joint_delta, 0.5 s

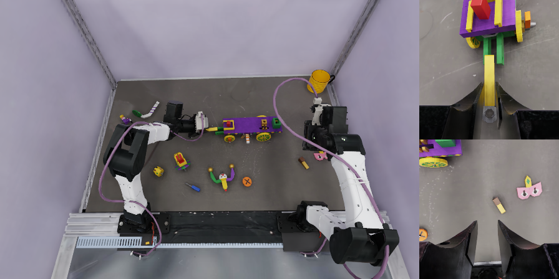R joints -3 58 58 -52 0 0, 249 -319 184, 60 -3 -80, -4 -100 1, 28. L joints -18 109 59 8 49 56, 397 64 55, 21 -87 -44, -95 -7 -32, 14. Camera -162 12 954, 49 4 -87, 0 -100 -4

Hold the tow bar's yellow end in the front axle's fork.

R500500500500500500501 L492488471535478466486
